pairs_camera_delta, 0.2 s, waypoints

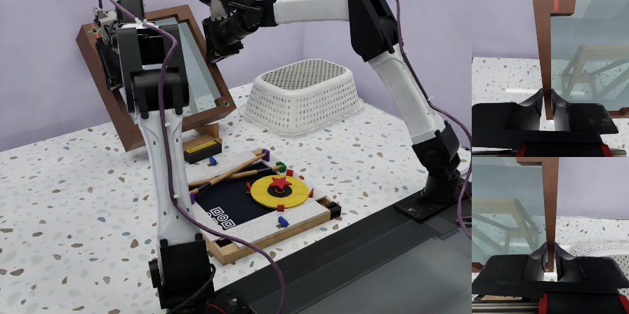R -61 -257 1371, -53 10 84, 78 -32 54, 18. L -280 -170 1223, -52 10 85, 79 -32 52, 18. Camera 654, 0 -86 -51

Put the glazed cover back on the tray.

R: position x=+13 y=-27 z=-30 rotation rx=-0.3 ry=+0.3 rz=+0.3 grip=-18 | L: position x=+8 y=-23 z=-33 rotation rx=-0.8 ry=+0.2 rz=-0.1 grip=-18
